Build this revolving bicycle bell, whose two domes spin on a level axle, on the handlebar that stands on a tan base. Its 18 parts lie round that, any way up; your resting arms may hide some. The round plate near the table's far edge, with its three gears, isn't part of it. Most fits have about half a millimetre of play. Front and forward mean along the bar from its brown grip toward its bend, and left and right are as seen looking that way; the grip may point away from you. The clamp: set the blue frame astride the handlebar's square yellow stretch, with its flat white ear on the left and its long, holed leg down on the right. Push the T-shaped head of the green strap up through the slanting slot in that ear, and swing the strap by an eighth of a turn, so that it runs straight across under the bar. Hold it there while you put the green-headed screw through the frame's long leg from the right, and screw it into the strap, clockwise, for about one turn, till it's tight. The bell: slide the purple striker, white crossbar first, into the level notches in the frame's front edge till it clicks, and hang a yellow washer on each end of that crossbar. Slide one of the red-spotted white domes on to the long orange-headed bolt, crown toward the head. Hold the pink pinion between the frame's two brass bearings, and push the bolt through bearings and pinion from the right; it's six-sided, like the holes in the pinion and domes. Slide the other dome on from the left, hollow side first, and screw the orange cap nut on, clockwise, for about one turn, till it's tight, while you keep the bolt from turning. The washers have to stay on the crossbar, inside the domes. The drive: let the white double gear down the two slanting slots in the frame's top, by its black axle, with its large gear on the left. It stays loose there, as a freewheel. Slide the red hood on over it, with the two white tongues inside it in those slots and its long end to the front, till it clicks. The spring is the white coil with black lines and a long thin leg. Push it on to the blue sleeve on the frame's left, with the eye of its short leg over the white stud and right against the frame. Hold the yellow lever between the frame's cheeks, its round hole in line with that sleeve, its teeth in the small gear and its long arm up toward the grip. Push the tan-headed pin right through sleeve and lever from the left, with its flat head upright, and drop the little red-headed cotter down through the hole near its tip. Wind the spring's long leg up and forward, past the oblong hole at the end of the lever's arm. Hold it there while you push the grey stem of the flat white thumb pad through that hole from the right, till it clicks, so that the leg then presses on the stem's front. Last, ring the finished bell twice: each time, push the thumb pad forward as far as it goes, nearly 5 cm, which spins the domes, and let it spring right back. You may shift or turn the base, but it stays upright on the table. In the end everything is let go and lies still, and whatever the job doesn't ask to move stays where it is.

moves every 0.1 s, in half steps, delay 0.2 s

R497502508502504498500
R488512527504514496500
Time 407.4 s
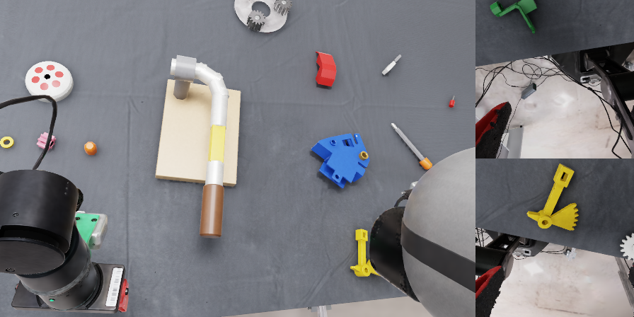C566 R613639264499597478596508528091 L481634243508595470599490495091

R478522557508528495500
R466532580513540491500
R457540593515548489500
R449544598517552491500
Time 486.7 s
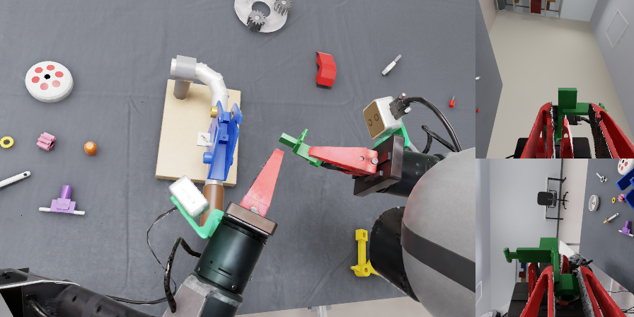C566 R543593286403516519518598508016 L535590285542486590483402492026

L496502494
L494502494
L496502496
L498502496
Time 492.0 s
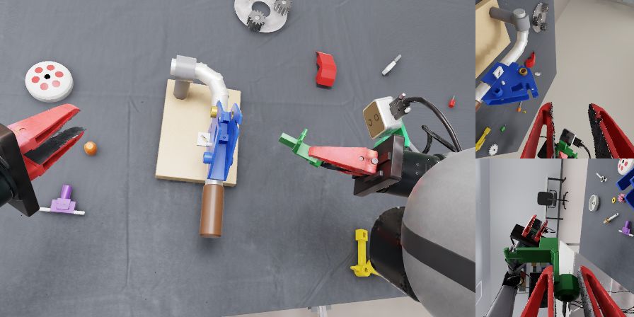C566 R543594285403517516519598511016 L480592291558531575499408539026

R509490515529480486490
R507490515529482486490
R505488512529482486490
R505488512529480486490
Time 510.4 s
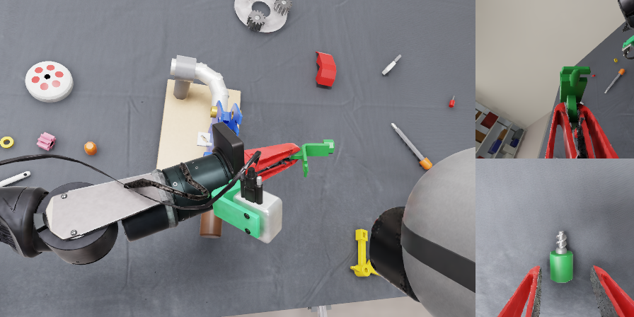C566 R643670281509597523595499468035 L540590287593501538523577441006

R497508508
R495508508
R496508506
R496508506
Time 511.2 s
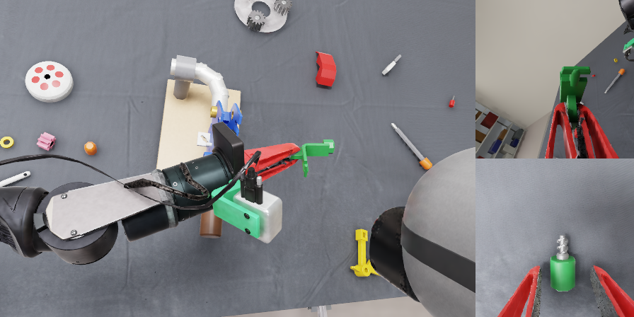C566 R644672282509597523595499468035 L540590287593501538523577441006

R496508506
R496508506
R498508506
R498504506
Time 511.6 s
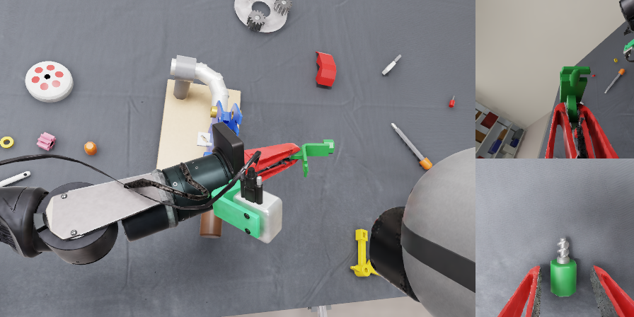C566 R644673282509597523595499468035 L540590287593501538523577441006

R496502506
R496502506
R496502506
R498502504
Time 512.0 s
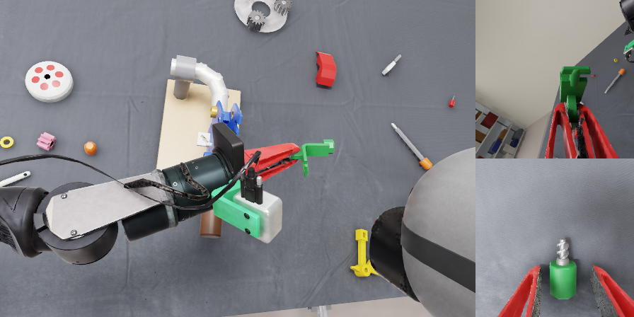C566 R643673282508597523595499468035 L540590287593501538523577441006

hold
hold
hold
hold
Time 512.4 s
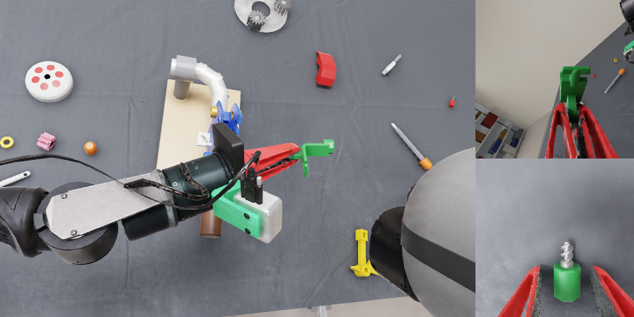C566 R643673283508597524595500468035 L540590287593501538523577441006

R500500500500500500464
R500500500500500500464
R500500500500500500479
R500500500500500500483
R500500500500500500483
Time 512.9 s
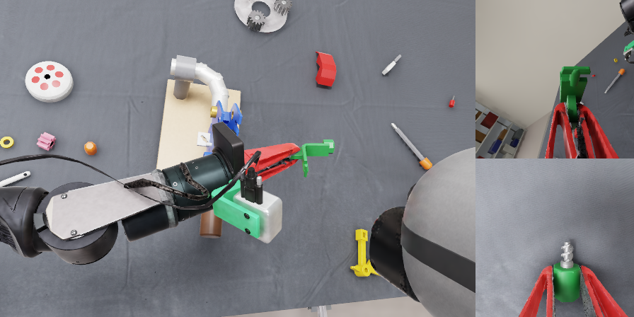C566 R643673283508597524595500468017 L540590287593501538523577441006

R500500500500500500483
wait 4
L490506499500502504495
L478510498499504508495
L470514502497502512495
L468512504499500512495
L468510502499502510495
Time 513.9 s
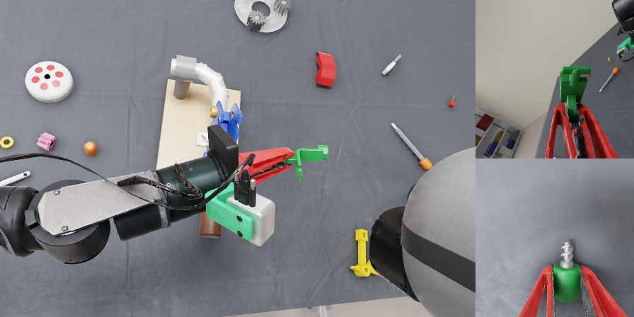C566 R643673283508597524595500468017 L538593286593506535518578440006

L472508502499502510495
L472510504497500510495
L472510502497502510495
L470510502497502510495
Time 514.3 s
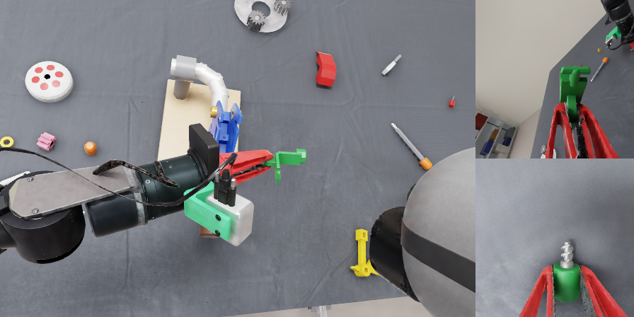C566 R643673283508597524595500468017 L532595285594513533511578439006

L470510504497502508495
L470510504497502508495
L468510504495500510495
L472506502495500508495
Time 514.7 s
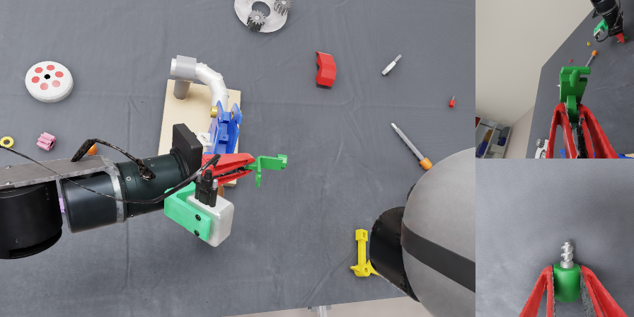C566 R643673283508597524595500468017 L527598285593520530503578438006

L472508502497500508495
L472512502497500510495
L470512502495500510495
L470512504497502510495
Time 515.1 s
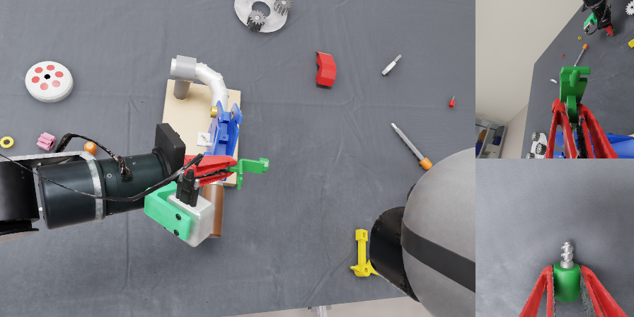C566 R643673283508597524595500468017 L522600284592526528498578437006

L470512504497502510495
L470512502495500512495
L472510502495500510495
L472510502499502510495
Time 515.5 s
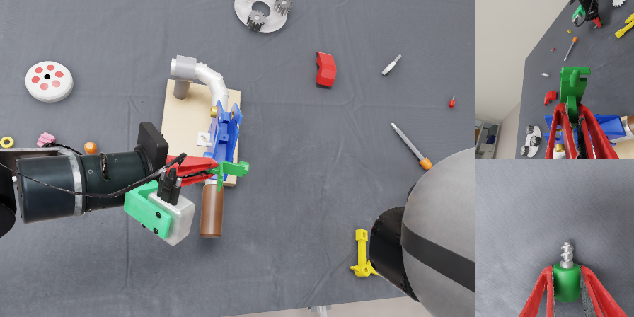C566 R643673283508597524595500468017 L517604284591533526491576435006

L470512502497502510495
L470510500497502510495
L470510500497502510495
L470510502499502510495
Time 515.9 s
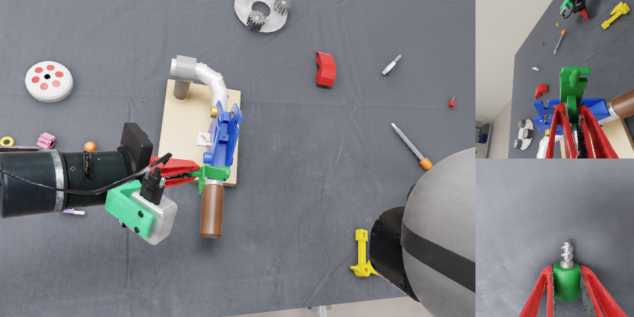C566 R643673283508597524595500468017 L512606284589540523484574435006

L472510502499502510495
L474510500497500510495
L474510500497502510495
L472510500499502510495
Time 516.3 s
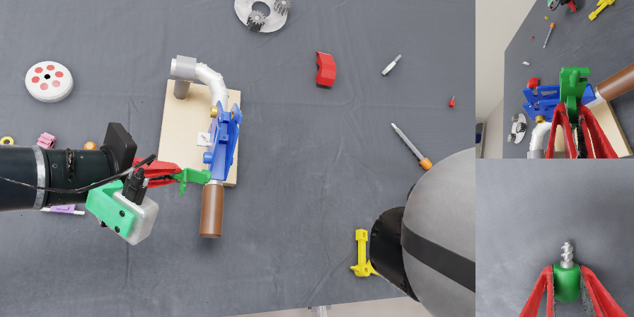C566 R643673283508597524595500468017 L506609283586546521477572434006

L470510502499502510495
L470510500497502510495
L472510500497502510495
L472510500497502510495
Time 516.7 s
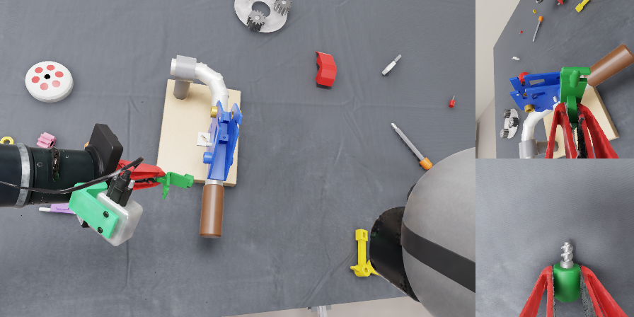C566 R643673283508597524595500468017 L501612283583553518471569434006

L474508500497502510495
L474508502499502510495
L474508500499504510495
L472510500499502510495
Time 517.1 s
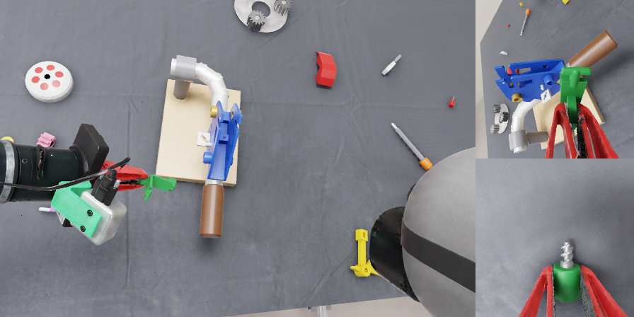C566 R643673283508597524595500468017 L496615283579559515464565433006

L474508500499502508495
L476508500499502508495
L478506500497502508495
L480506501499502508495
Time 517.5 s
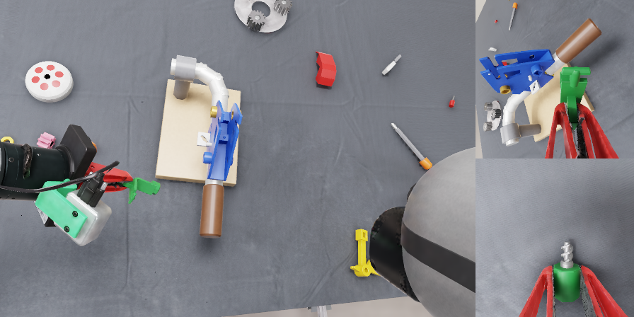C566 R643673283508597524595500468017 L491618282576564513459562433006

L482504501
L486504501500502504495
L486504501500500506495
L488502499500502504495
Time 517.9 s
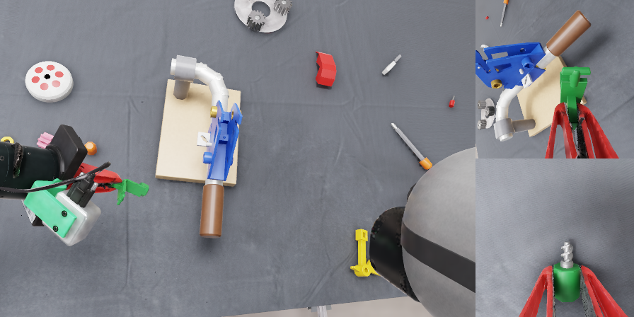C566 R643673283508597524595500468017 L488619282573567512455560433006

L488502501500502504495
L486504503500500504495
L488502501500500504495
L490502499
